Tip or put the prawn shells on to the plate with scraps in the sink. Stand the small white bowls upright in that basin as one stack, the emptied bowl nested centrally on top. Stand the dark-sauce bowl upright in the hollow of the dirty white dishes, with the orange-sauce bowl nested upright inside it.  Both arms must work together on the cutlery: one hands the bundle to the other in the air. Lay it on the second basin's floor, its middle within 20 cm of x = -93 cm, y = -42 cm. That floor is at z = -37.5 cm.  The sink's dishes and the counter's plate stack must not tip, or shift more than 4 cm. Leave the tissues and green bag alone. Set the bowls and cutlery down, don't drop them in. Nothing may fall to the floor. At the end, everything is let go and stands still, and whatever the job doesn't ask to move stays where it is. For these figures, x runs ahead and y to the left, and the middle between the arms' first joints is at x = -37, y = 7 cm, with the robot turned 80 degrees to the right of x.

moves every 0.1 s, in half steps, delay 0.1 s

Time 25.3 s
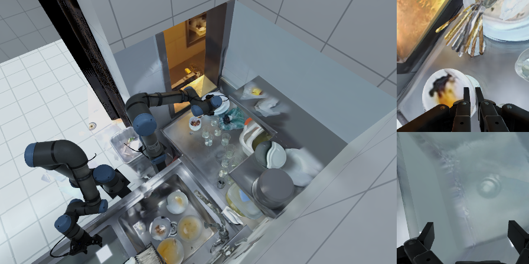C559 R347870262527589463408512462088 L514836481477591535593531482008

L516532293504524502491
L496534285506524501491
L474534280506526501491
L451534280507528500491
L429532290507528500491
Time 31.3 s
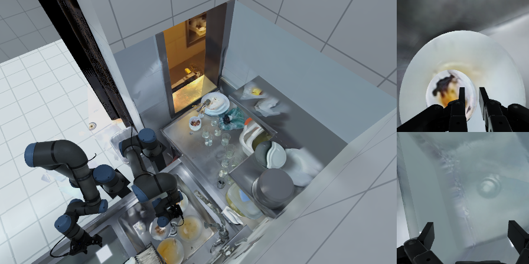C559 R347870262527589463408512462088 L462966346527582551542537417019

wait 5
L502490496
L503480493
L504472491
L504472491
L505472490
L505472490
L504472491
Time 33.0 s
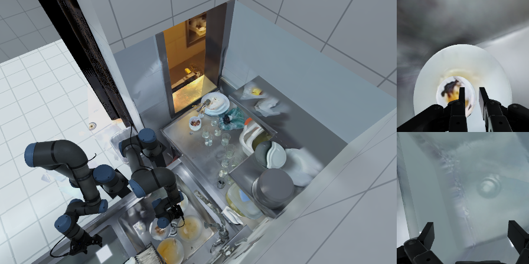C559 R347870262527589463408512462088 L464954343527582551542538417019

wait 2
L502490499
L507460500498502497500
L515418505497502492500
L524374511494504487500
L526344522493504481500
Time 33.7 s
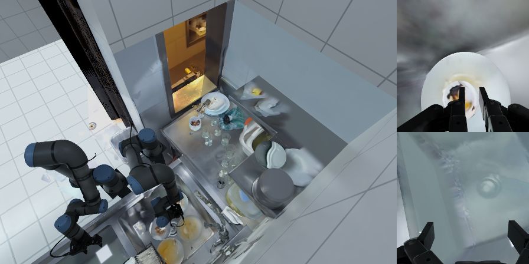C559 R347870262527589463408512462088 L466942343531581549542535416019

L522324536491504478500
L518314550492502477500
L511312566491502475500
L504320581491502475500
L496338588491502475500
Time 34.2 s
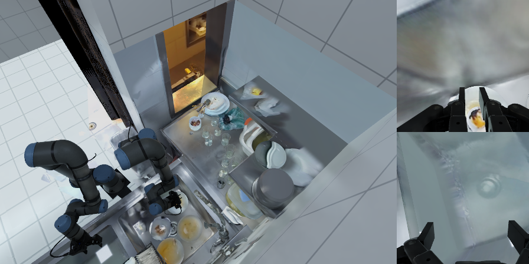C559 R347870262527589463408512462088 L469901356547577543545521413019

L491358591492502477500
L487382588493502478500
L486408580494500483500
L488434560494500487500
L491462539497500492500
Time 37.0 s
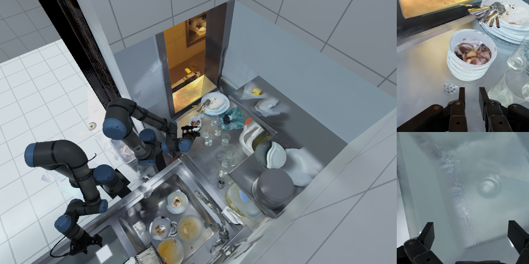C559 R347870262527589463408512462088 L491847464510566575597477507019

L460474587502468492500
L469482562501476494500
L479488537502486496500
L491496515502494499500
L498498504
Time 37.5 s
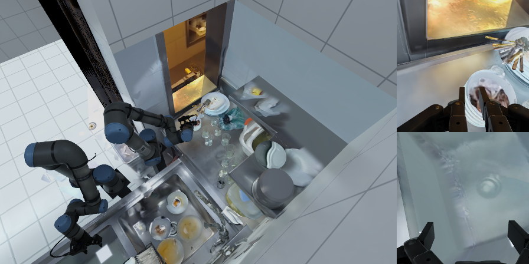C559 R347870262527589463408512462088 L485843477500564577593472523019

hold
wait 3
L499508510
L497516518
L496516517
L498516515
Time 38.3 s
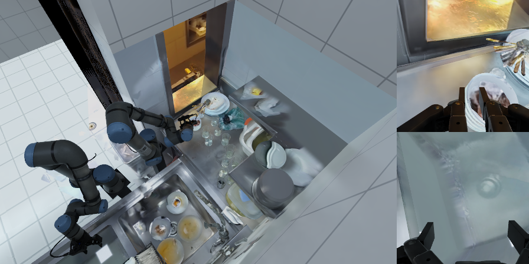C559 R347870262527589463408512462088 L485845480500564577593472523019

L497516518
L498516515
L497516514
L498520515
L498516515
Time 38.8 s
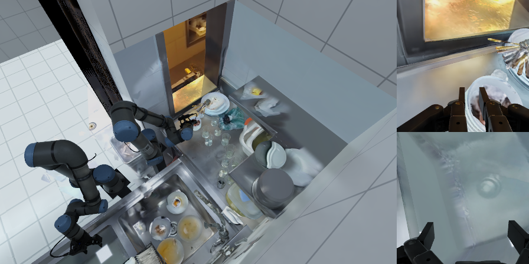C559 R347870262527589463408512462088 L484848483500564577593472523019

L500520512
L501522509
L503528508
L503524505
L503518501
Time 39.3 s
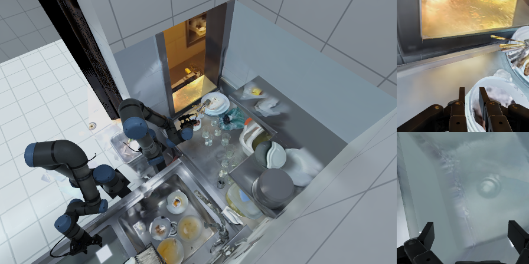C559 R347870262527589463408512462088 L485853485500564577593472523019

L503516501
L502508499
L500504500
L499500498500500500480
L500500500500500500480
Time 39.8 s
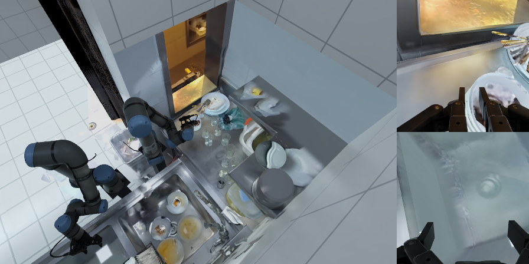C559 R347870262527589463408512462088 L485855485500564577593472523018

L499502498500500500481
L499502498500500500494
L500502500500500500495
L500500500498500501495
hold
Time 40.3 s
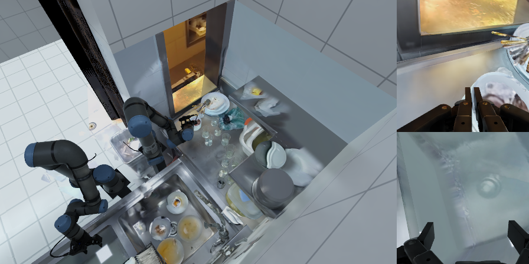C559 R347870262527589463408512462088 L485855485500564577593472523005

hold
hold
hold
L500490500
L500478500
L500476500
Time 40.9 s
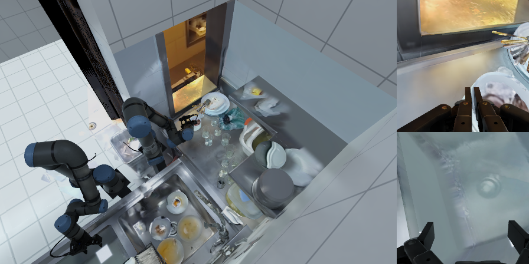C559 R347870262527589463408512462088 L485854485500565576594473523005

L501474502
L501472502
L501474502
L501474502
L501472502
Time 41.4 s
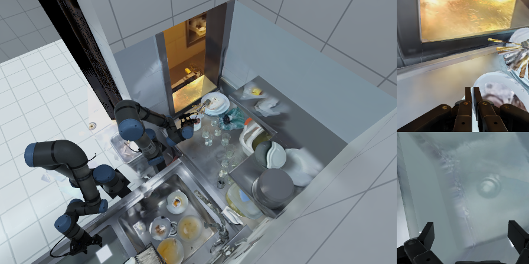C559 R347870262527589463408512462088 L485849485500565576594473523005

L503474501
L501474502
L500474500
L501474502
L503474501
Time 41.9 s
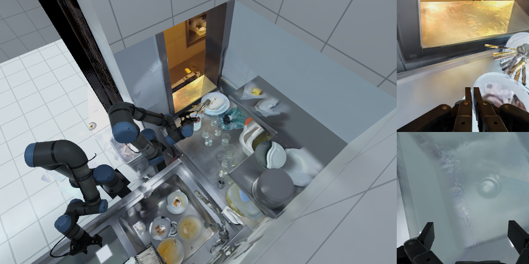C559 R347870262527589463408512462088 L485843485500565576594473523005

L503472501
L501474502
L500486500
L500496500
hold
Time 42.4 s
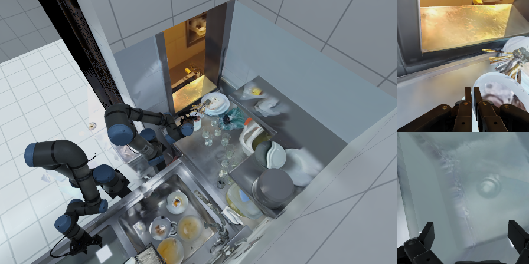C559 R347870262527589463408512462088 L485840485500565576594473523005

L501496502
L501496502
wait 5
L509498485500508500495
L532490446496528500495
L559480384491558501495
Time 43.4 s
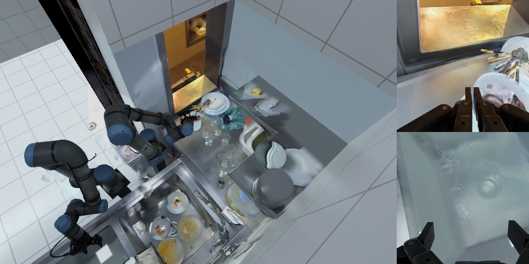C559 R347870262527589463408512462088 L487838483504565576594473518005

L572470326488586503495
L566460279489606502495
L541454254492616503495
L509450248496616500495
L482452270499606498495
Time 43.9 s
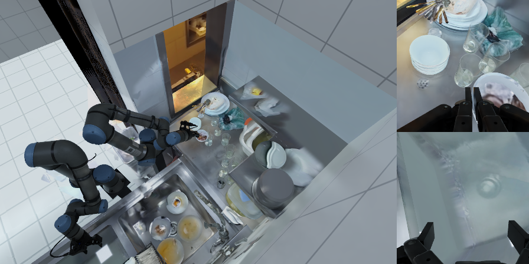C559 R347870262527589463408512462088 L499829435554570547580473447005

L466460316501586497495
L468476383503556498495
L483490447502526499495
L493500485500508500495
hold
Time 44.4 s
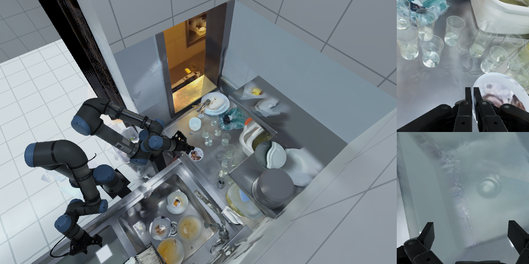C559 R347870262527589463408512462088 L495823410570568521552472419005

L497504499
L500506500
L500506500
hold
hold
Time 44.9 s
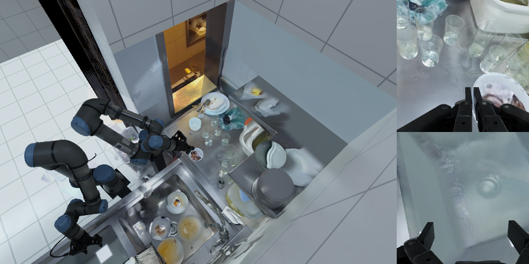C559 R347870262527589463408512462088 L495823410570568521552472419005

L500502496501502502495
L505510482502506506495
L512522459503514512495
L519534436503524517495
L521548413505532523495
L519562396505538527495
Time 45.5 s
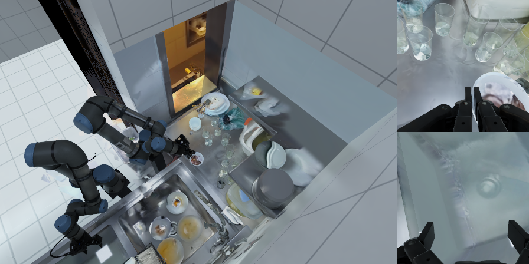C559 R347870262527589463408512462088 L497829401565575514543479412005

L516578376509544532495
L506594364508548535495
L495610350510554539495
L476628342510556541495
L457644338512558542495
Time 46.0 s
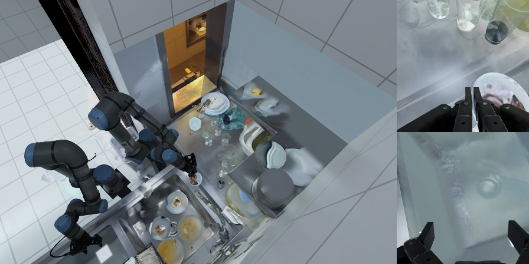C559 R347870262527589463408512462088 L497851370543590499511493401005

L436658342511558543495
L417670349511558543495
L396678362511558543495
L379684376511556540495
L364684397511554540495
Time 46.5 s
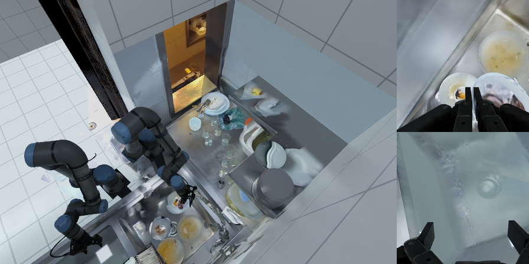C559 R347870262527589463408512462088 L478890337509599495467498406005

L356680418510550539495
L353672439511544536495
L356660459510540531495
L365644477509536530495
L379624492509530525495
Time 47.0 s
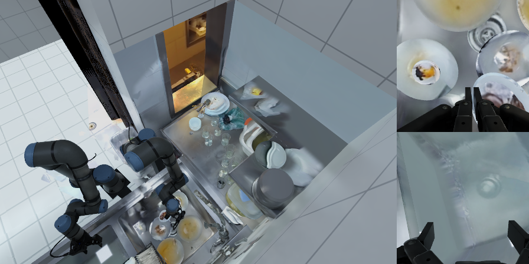C559 R347870262527589463408512462088 L445928324481598505438492422005

L398600500507524522495
L425574505505516516495
L456546504504510510495
L479520501
L494504499
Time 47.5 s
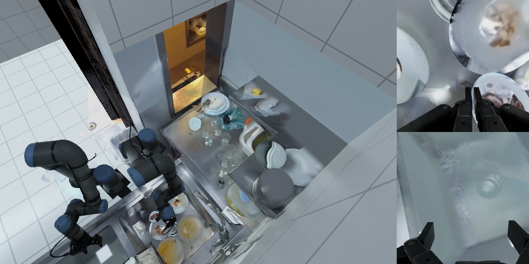C559 R347870262527589463408512462088 L430943324471595512430488430005

hold
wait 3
L504504495510500505495
L507508489522500512495
L509512485530500517495
L509512487530500517495
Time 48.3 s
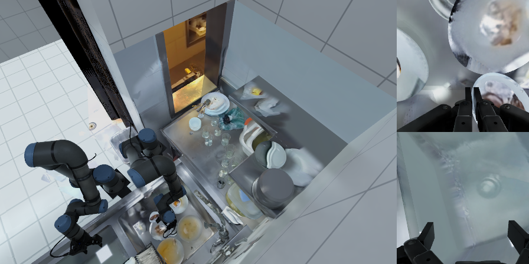C559 R347870262527589463408512462088 L431944323466591522431491429005

L507512489530500517495
L507512489530500517495
L505512490532500517495
L505512490532502517495
L505510490531502516495
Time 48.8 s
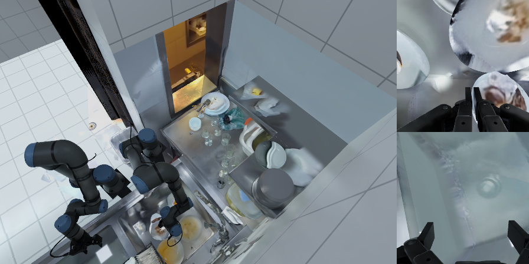C559 R347870262527589463408512462088 L433946320454578543431500427005

L504510491528500515495
L501508494519500512495
L501508494518500510495
L502506496519500512495
L503508493521500510495
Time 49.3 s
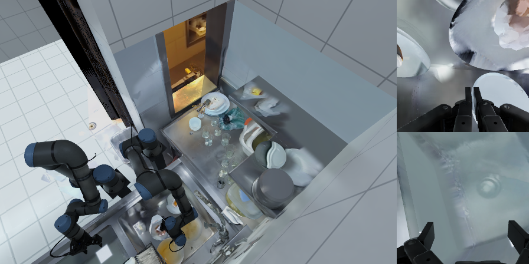C559 R347870262527589463408512462088 L434948318448565556431506428005

L501506497511500507495
hold
hold
hold
L498492501
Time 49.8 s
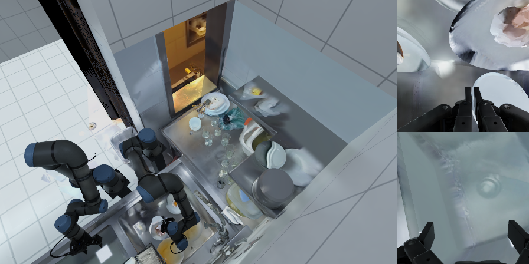C559 R347870262527589463408512462088 L434948318446560559430507429005

L498480501
L498472501
L500470500
L500480500
L500490500
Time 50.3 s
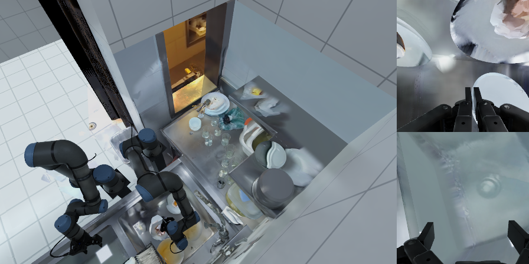C559 R347870262527589463408512462088 L434944318446560559430507429005

hold
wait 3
L507490500501500497495
L522470505504500491495
L545440514508498479495
L568408528512498466495
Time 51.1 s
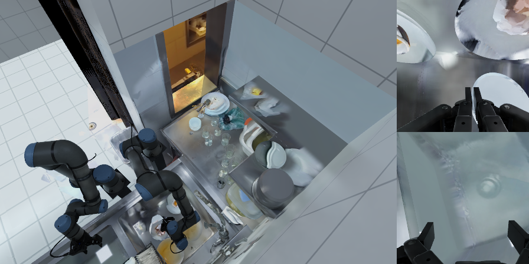C559 R347870262527589463408512462088 L437939319449562560431512429005

L585378541514496455495
L600352553518496446495
L611328567517492437495
L617312580516490428495
L616300597515488422495
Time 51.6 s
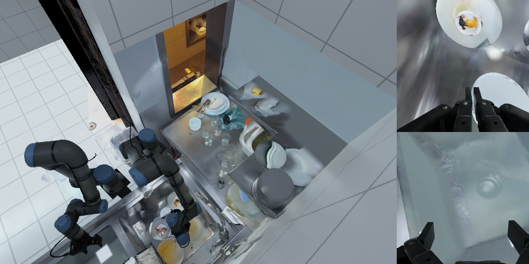C559 R347870262527589463408512462088 L459905332475570567447548430005

L612292609513486416495
L601290623511484413495
L592290631505484411495
L578298635504482412495
L563308637499482413495
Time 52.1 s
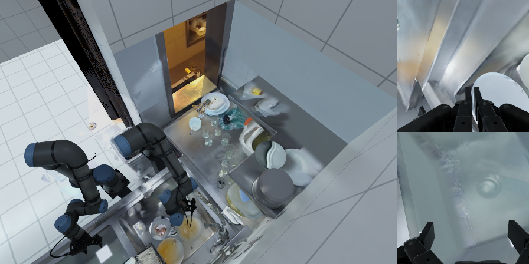C559 R347870262527589463408512462088 L481859359515568571498572431005

L546322632499484416495
L532340626496486422495
L521360612496488429495
L513384599494488438495
L505408579494492449495
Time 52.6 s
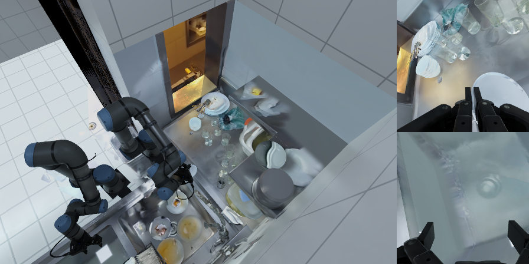C559 R347870262527589463408512462088 L489823386544552573546556432005

L502432560494494461495
L500460538497498476495
L501482516498498489495
L500496504
hold
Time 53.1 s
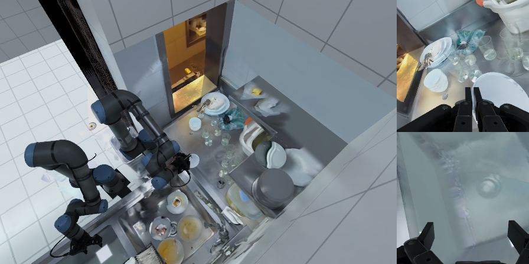C559 R347870262527589463408512462088 L489814394551546573557545432005

hold
hold
L504504507499496498495
L515514528494488494495
L529528560485474488495
L538542594479460482495
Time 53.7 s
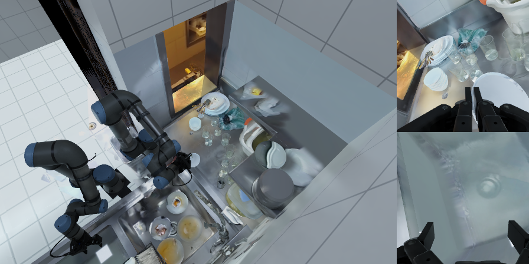C559 R347870262527589463408512462088 L491816399547547575563541434005

L542552623473448477495
L538558646472440470495
L528560664470434464495
L513558674474432459495
L496556677477430456495
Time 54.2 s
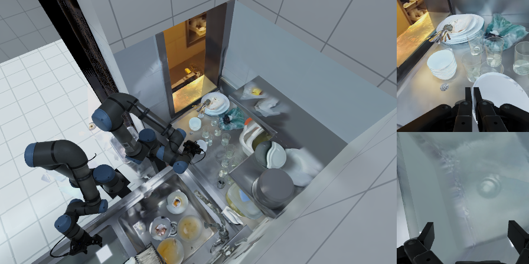C559 R347870262527589463408512462088 L499829431523555580594510466005

L480550671481432455495
L466542656485436457495
L457536638490444461495
L455528612493454467495
L461520584496464474495
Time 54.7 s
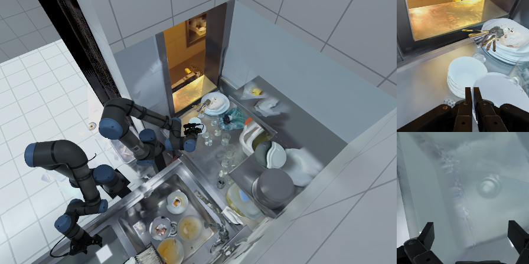C559 R347870262527589463408512462088 L492838465503560580596477513005

L473512550497478483495
L488506522500490493495
L496502505
hold
hold
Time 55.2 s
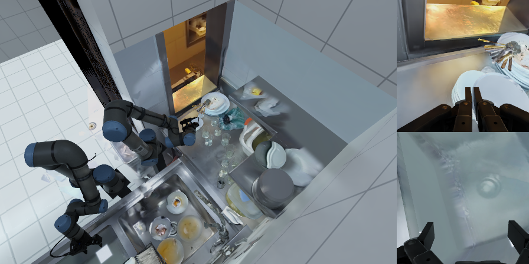C559 R347870262527589463408512462088 L489839472500560580593470523005

hold
L496502509
L492504521499500498495
L492504521
L492504521
L493504523
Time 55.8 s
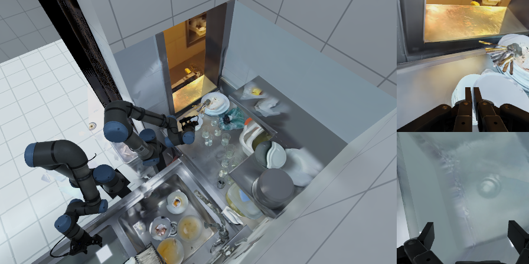C559 R347870262527589463408512462088 L488840475501561580592469523005

L494504520
L494504520499500498495
L493504523
L492504521
L491508520499500498495
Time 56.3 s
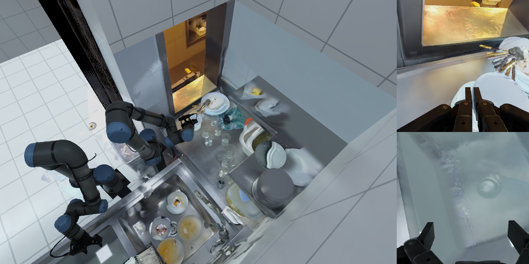C559 R347870262527589463408512462088 L486840481501561579592468523005

L492512521
L493510519
L497516514500502500495
L495522510
L495522510
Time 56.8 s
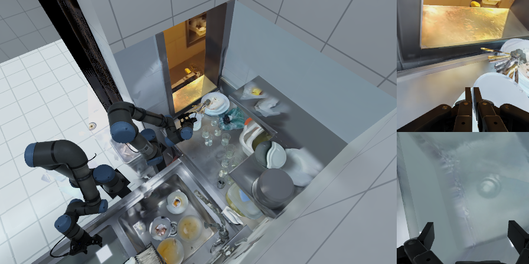C559 R347870262527589463408512462088 L485843484502561579592467522005

L498522504
L500526500
L500524500
L500524500
L500526500
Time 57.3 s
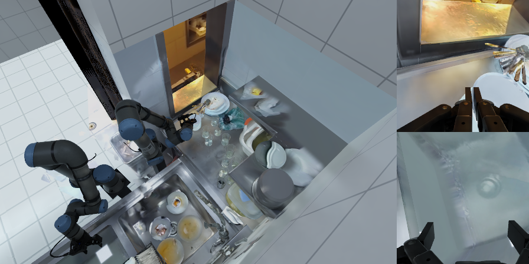C559 R347870262527589463408512462088 L485848485502561579592467522005

L497524499
L497520499
L500520500
L500522500
L500518500
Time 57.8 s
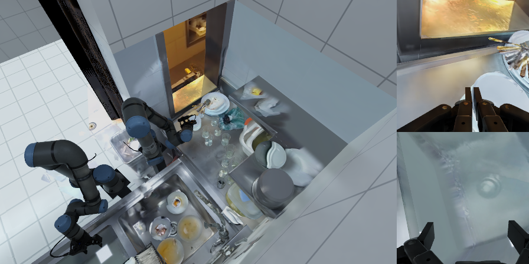C559 R347870262527589463408512462088 L485853485502561579592468522005

L497510499499500498519
L499506498499500498519
L499502498500500500519
L500500500500500500507
hold
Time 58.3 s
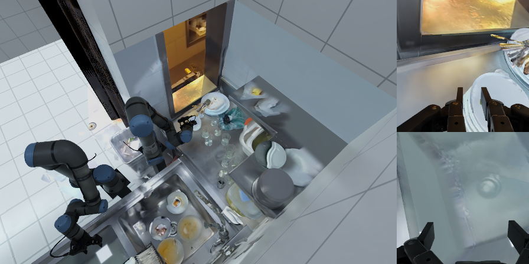C559 R347870262527589463408512462088 L485854485503561579592467522024

hold
hold
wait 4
L500506500488504500500
L502512499476506499500
L502514499467510497500
